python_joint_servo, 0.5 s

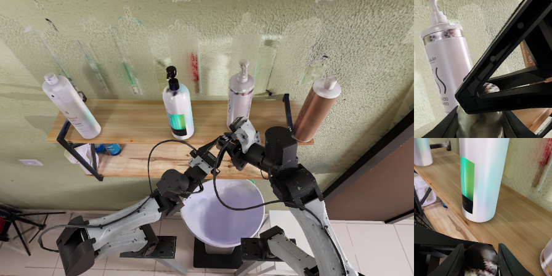R joints 25 54 78 -42 -23 -12, 227 -48 422, 62 73 -29, 77 -63 8, 27. L joints -55 59 36 43 -11 20, 233 -41 393, 69 -64 33, -59 -77 -25, 32. Camera -144 -17 990, 55 3 -83, 2 -100 -2
right.servo_j([0.443, 0.942, 1.360, -0.730, -0.402, -0.207])
right.gripper.move(0.027)
left.servo_j([-0.951, 1.021, 0.625, 0.744, -0.191, 0.342])
left.gripper.move(0.032)

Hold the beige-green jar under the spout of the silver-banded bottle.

right.servo_j([0.344, 0.982, 1.390, -0.765, -0.580, -0.312])
right.gripper.move(0.020)
left.servo_j([-0.819, 0.991, 0.654, 0.641, 0.083, 0.256])
left.gripper.move(0.025)
